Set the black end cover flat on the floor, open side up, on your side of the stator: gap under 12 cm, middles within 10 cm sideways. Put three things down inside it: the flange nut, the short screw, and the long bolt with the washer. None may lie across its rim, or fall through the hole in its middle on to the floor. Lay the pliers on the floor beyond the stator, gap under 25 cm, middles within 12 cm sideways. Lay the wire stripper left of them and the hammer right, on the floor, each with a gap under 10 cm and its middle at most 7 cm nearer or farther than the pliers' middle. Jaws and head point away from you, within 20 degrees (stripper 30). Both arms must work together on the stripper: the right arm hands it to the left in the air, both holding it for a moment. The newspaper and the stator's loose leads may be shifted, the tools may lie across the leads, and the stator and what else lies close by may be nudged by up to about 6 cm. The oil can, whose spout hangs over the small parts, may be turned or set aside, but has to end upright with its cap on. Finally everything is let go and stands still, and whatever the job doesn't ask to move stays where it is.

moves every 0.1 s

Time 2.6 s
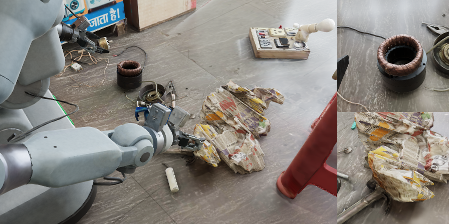C546 R517694420551559563577500437101e418606322 L440697531572558538546500411101e309622464

R496501505498500502500 L505501504500500500494
R492502510496501503500 L510501508500499501494
R486501520494501504500 L521502517499498501481
R481502525492501506500 L530503523499498501484e520531531
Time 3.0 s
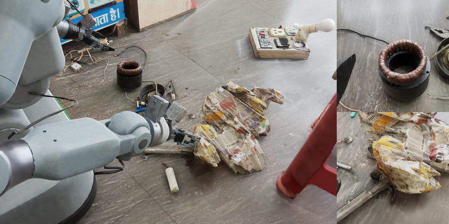C546 R513697424548567556576499435101e420608323 L446697535570560538548500412087e314629468

R479500530491500507495 L536503528499498501474e525534539
R480499530491501507495 L537504528499499502482
R479498532492501507494 L538503529499498502473
R478500532492501507500e538521509 L537503530499497502482
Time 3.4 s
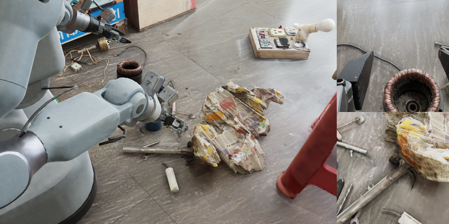C546 R504699434541580544574499433096e426618328 L461699547567563539550500414056e327642480

R479501533492502507500e581506501 L536503528499497502475e535523535
R478503531491501506500 L534504527499498502483e532518539
R477506531492502506500 L525504520500499502484
R477507533493503507500e554526536 L516503513500499501492
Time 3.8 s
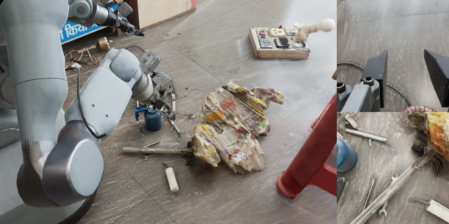C546 R495701446533589531570499428095e452625334 L473700556565564541553501415033e339649491

R479510533494506506495e532535543 L507503504e503500518
R481511534496508504495 L502502501e495496519
R476515536497511505500
R476518535497513506500e489540553
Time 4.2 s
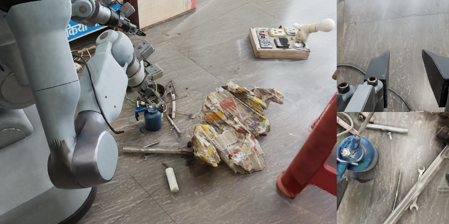C546 R486707460530593520559499419090e455641353 L474700557564565541553501415030e340649496

R475521535498515506500e495531552
R479522534498516504500 Le495495515
R482517526499511503500 Le493494519
R489511515499507502500e504507522
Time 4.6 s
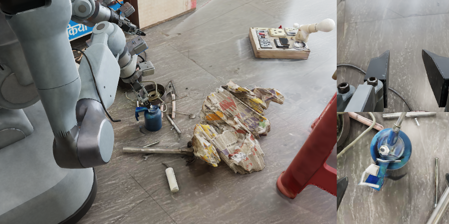C546 R479713472528595514544500410090e450651371 L474700557564565541553501415030e339648500

R497506505499504501500e511501509
R501501503
hold
hold
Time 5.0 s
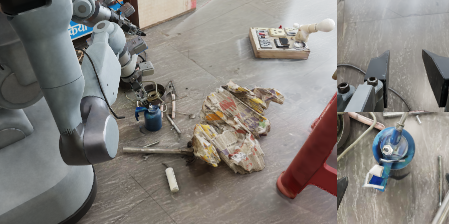C546 R478714473527595512540500409090e453651373 L474700557564565541553501415030e338648500

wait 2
R501506501
R503512502
R507524503
R510534504e514498503
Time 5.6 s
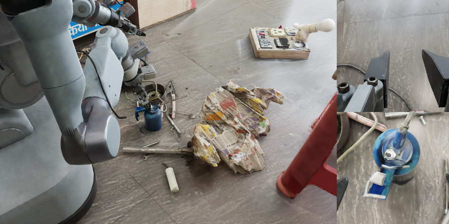C546 R480721475527595513540501409090e454651374 L474700557564565541553501415030e338648500

R512540503e515498506
R514541502
R511535501
R508527502
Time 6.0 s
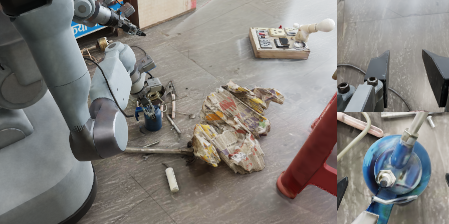C546 R484736476527595513540500409090e458651376 L474700557564565541553501415030e338648500

R506517502
R504511501
R502505500500500499460
R501501500500500499460
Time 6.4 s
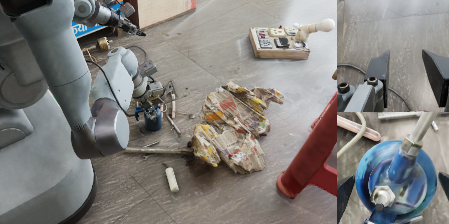C546 R486740477528595512540500408073e459651378 L474700557564565541553501415030e338648500

R500500500500500500460e505499500
R499500500500500500460e505499500
R500500500500499500460
R500500500500499500460
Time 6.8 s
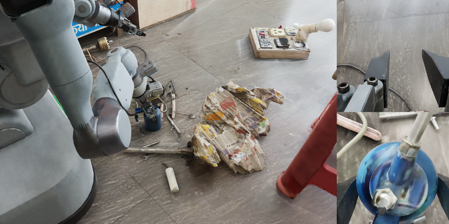C546 R485740477528595512540500409066e460651378 L474700557564565541553501415030e338648500

hold
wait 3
R501493500
R501486500
R501470498501502500490
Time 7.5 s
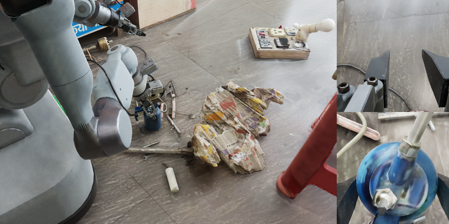C546 R485736476527595511541499409066e460651376 L474700557564565541553501415030e338648500

R500458494
R500460481501504499490
R500466469501507499490
R498482452501511500490
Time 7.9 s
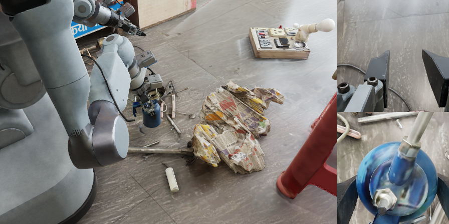C546 R485723465529595509533499406066e459647366 L474700557564565541553501415030e338648500

R499491443502513500490
R499497434500513500490
R499497434500513500490
R499498435501514500490
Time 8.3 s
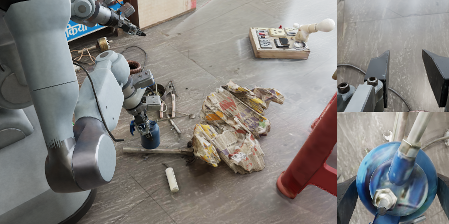C546 R485722438530595504514500401066e454636346 L474700557564565541553501415030e338648500

R499499434500514500490e482462453
R499501437500513500490e483463459
R499502441500512500490
R500509454499509500490
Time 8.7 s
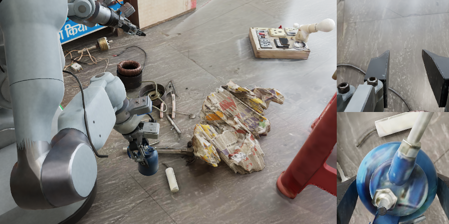C546 R484723414530595499496500400066e449621330 L474700557564565541553501415030e338648500

R500515468500507500490
R500524482500504500490
R501530489
R500527497
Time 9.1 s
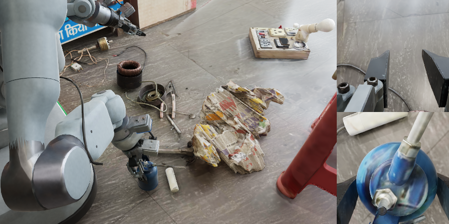C546 R483733407530595498492500400066e447620329 L474700557564565541553501415030e338648500

R501522498
R502516500e491510506
R501511500e492508505
R501505500500501500525
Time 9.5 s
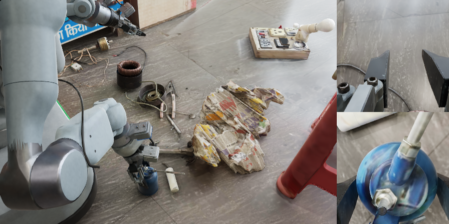C546 R483739407530595497491500400067e445623331 L474700557564565541553501415030e338648500

R501501499500500499525
R501500501500500499521
R500500500500501500507
hold
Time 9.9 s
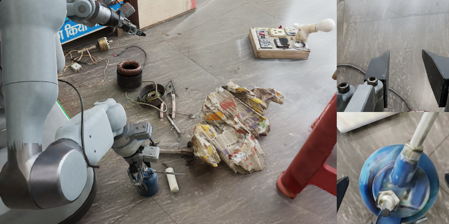C546 R484739407530595498492500400089e445623331 L474700557564565541553501415030e338648500

hold
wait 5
R499494500
R498487500
R497470500
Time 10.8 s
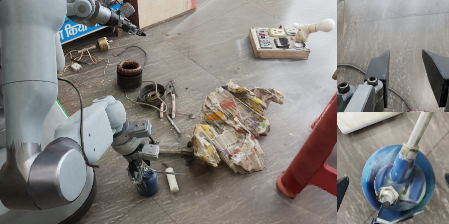C546 R483735407530595497490500400089e445622330 L474700557564565541553501415030e338648500

R496457501
R494452510501495500500
R492453516501491500500
R489465525502485499476
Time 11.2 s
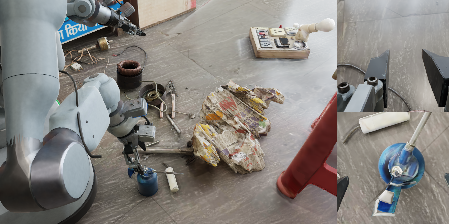C546 R481718411531595500499500400086e449615326 L474700557564565541553501415030e338648500

R488477533503480498476e505500501
R485488539503476499462e505508506
R486493544502474499474
R488497546502473498465
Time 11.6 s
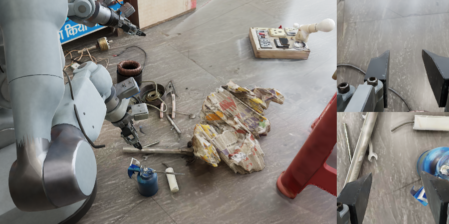C546 R476713427531594514535502406043e452618329 L474700557564565541553501415030e338648500

R489500548502473498476
R490505547500473498486
R493507549500473497500
R495511550500472496500
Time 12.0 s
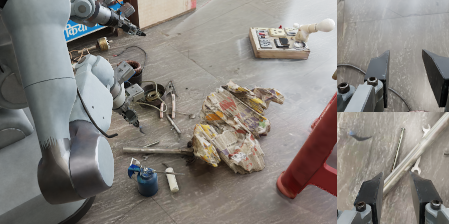C546 R472714447526593526569501428025e460627338 L474700557564565541553501415030e338648500

R496514551499472495500e535521537
R497516551498472495500e541518542
R499515552498471495500
R499516551499471495500
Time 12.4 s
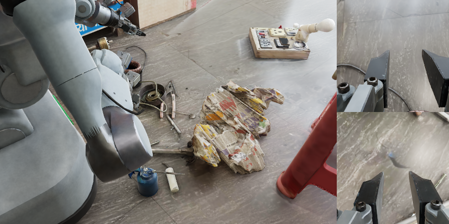C546 R470720469518592535592496462025e477633357 L474700557564565541553501415030e338648500

R500516550499471494500
R501517549498471493500e566480575
R502516550498471493500e556475579
R505515546498473494500
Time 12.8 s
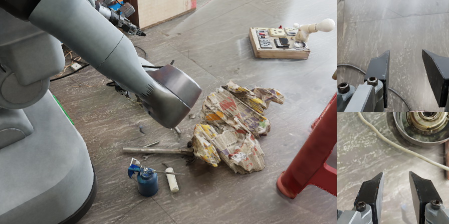C546 R467726491508591540599489503025e501626384 L474700557564565541553501415030e338648500

R505515542498475494500
R505512528498483495500e517481549
R506508517499490497500e514481537
R505505506499495498500
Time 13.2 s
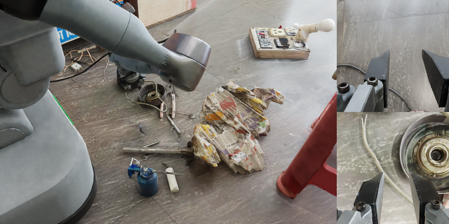C546 R468729502504592540596485525025e508620402 L474700557564565541553501415030e338648500

R504502500
R501501498
R501501498
R501501498
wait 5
R501507502
R501514506
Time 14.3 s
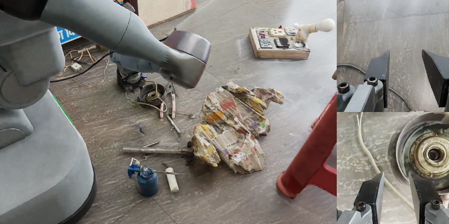C546 R469731502504592539595484526025e508619405 L474700557564565541553501415030e338648500

R500527512
R501537515e491506532
R503533511e493502531
R507523509
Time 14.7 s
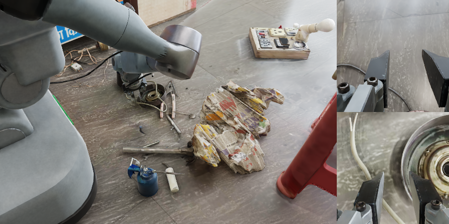C546 R469742507504592540595485526025e505622414 L474700557564565541553501415030e338648500

R504516506
R500512505
R499506502500500500475e499499509
R499502501500500500475e501497507
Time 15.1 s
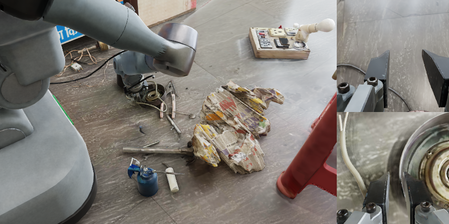C546 R470747509504592539595485526009e504623417 L474700557564565541553501415030e338648500

R500500501500500500486
hold
hold
hold
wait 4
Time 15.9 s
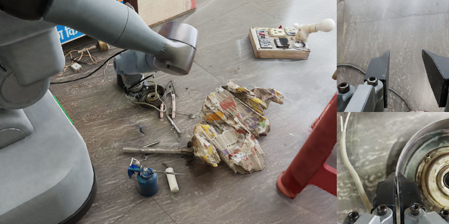C546 R470747509504592539595485526003e504622418 L474700557564565541553501415030e338648500

R500496501499500503498
R500493501498500507498
R504486501497500512498
R506482500496501515498
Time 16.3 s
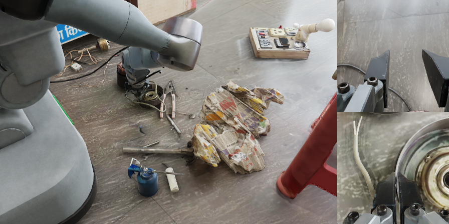C546 R468743509490593536596500526003e507618418 L474700557564565541553501415030e338648500

R507480501495501515498e515475504
R506480501495500515498e513476508
R500481498498500511498
R493481494499500507498
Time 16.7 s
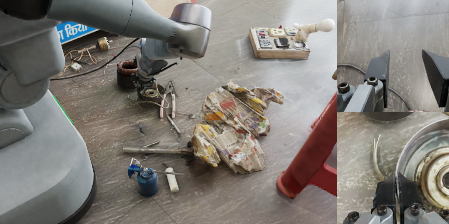C546 R469737508474591531595519525003e511611418 L474700557564565541553501415030e338648500

R477481487500500503498
R468480485502500499498e507491490
R453485483503499497498e502498495
R446489485504498494498
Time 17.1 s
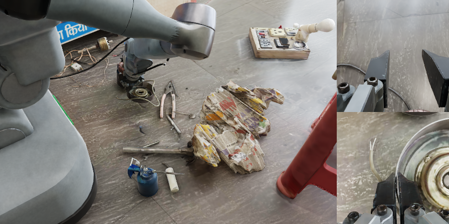C546 R457730502477591534596515524003e512610415 L474700557564565541553501415030e338648500

R436496491504498494498
R429502496504498494498
R431507500504499495498
R438510500504499495498e468533522
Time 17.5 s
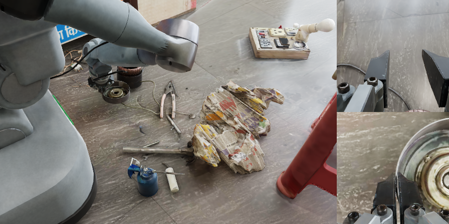C546 R432732502487591539597503525003e504622419 L474700557564565541553501415030e338648500

R459518500503499496498e473525517
R477525499
R497526500
R500522501
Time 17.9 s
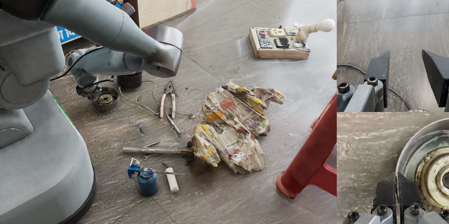C546 R423740502488591540597501526003e496629424 L474700557564565541553501415030e338648500

R500515501
R500511500
R499505501500500499520e495506496
R499501501500500499520e497505495
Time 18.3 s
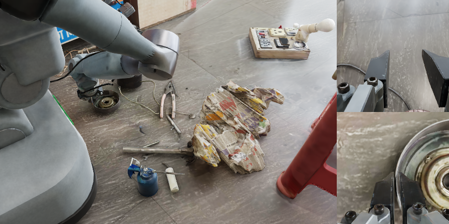C546 R423745502489591540597500526012e494631424 L474700557564565541553501415030e338648500

R499499500500500500515
hold
hold
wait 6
R500494498
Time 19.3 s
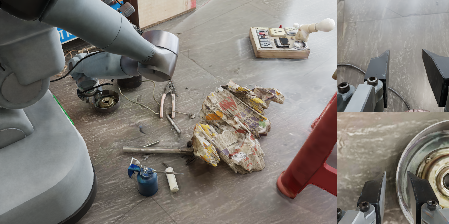C546 R423745502489591540597500526021e494631423 L474700557564565541553501415030e338648500

R501487495
R508473491500499500500
R515462487500498500500
R531463489500494500500
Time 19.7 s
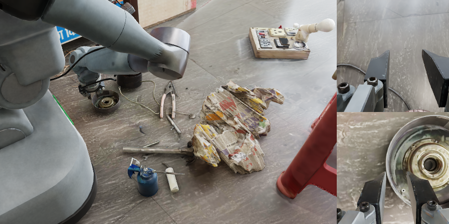C546 R428734497488591539596500529021e502624418 L474700557564565541553501415030e338648500

R543469491500490501500
R560477493500489499500
R566483493499488499500
R568488494498486498500e526441501
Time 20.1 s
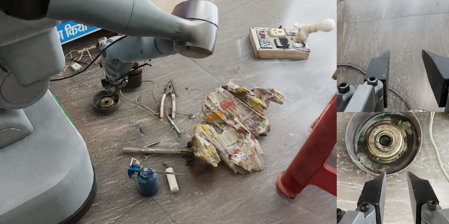C546 R450725493480592535589502546021e515604414 L474700557564565541553501415030e338648500

R571491496499485497500e519444504
R572497496498483496500
R573503494497482495500
R573508497497480494500
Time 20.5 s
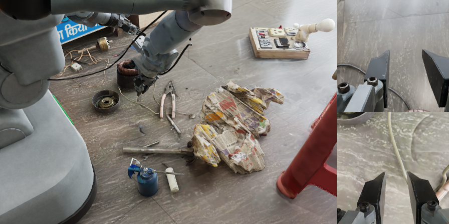C546 R476724490475593525573501569021e520587417 L474700557564565541553501415030e338648500

R572513498497478493500
R573518499497476492500e494501520
R573521498497474492500e491512521
R564520499497478493500
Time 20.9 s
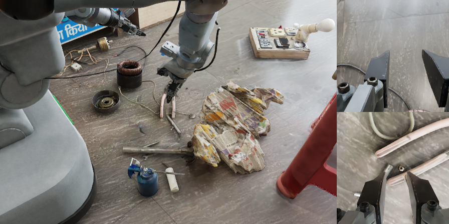C546 R503731488476596512542499591021e518586425 L474700557564565541553501415030e338648500

R557519499497480493500
R540513500498486495500
R527509500499493497500e495515503
R512504500499497499500e498510497
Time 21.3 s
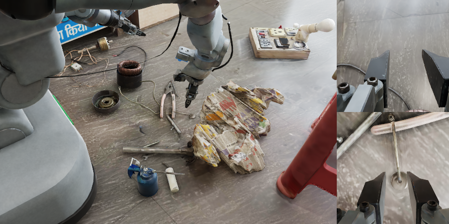C546 R517735487480598505525500597021e515591431 L474700557564565541553501415030e338648500

R503502501
hold
hold
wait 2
R498505501501498500500
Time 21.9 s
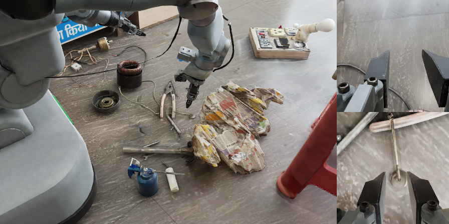C546 R518736487480598505525500597021e514593431 L474700557564565541553501415030e338648500

R497511502501496500500
R494521501500495500500
R494528501500495500500
R496525500e488528501
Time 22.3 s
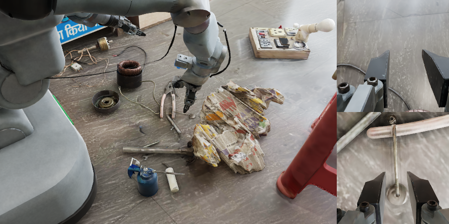C546 R515744488480598504517500598021e511600434 L474700557564565541553501415030e338648500

R499518500e492523496
R499511503
R499508501
R499504502500500499478
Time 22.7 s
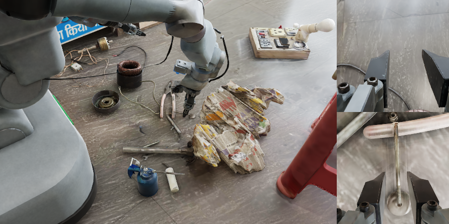C546 R515749488480598504518500598021e509606433 L474700557564565541553501415030e338648500

R499501501500500500478
R499500501500500500488
hold
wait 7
R500494500
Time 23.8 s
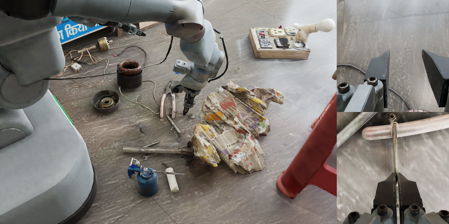C546 R515749488480598504518500598003e509605433 L474700557564565541553501415030e338648500

R500487500
R496473501500502501498
R490463502500505502498
R469462508501511505498e518479474
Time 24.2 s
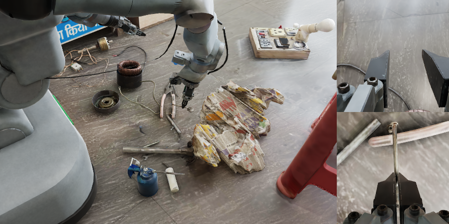C546 R512738489479598505525500597003e514597429 L474700557564565541553501415030e338648500

R452466510501516507498e515488469
R440471512502519508498
R439473514502520508498
R438480511500520507498
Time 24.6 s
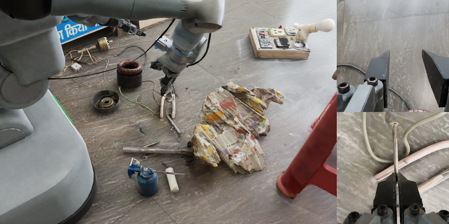C546 R491727494473595514553503585003e518595418 L474700557564565541553501415030e338648500

R439487511499521505498
R436497509498521504498
R436503508497521502498e488535494
R435510508495522501498
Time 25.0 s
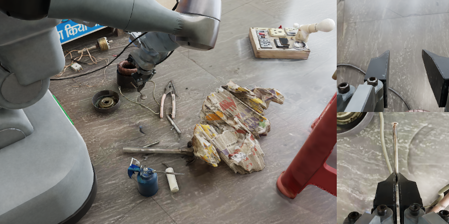C546 R467727499477596518578507562003e515604417 L474700557564565541553501415030e338648500

R433514510495522501498
R442514508495519500498
R457514505495515497498e483506539
R473510503497510498498
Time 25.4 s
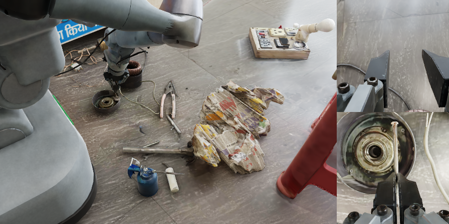C546 R445732502482597517592510538003e508611429 L474700557564565541553501415030e338648500

R483507502498506500498
R494504501499504500498e496500508
R498501502e500495507
R503500501
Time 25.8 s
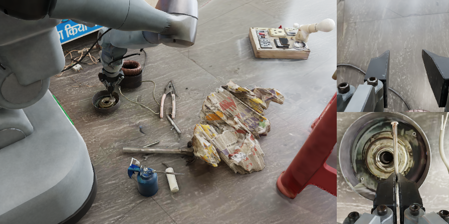C546 R442734503483597517593511534003e506612432 L474700557564565541553501415030e338648500

R502500501
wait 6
R500505501
R498511502
R496517501e493499516
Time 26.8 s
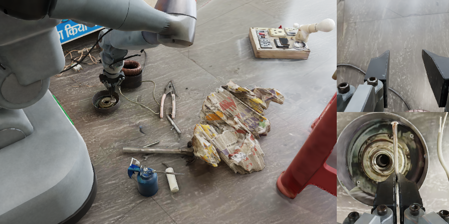C546 R442736504483597517594511533003e505613433 L474700557564565541553501415030e338648500

R495521501e491499518
R500518501
R500515501
R498511501
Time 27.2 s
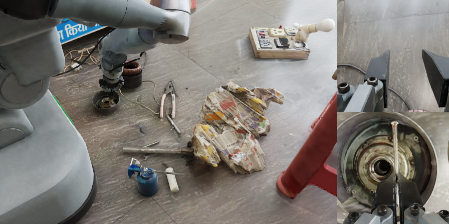C546 R441743504483597517594510534003e502614438 L474700557564565541553501415030e338648500

R497509501
R498505500500500500514e497499506
R498502499500500500511e499497505
R501501499500499500507
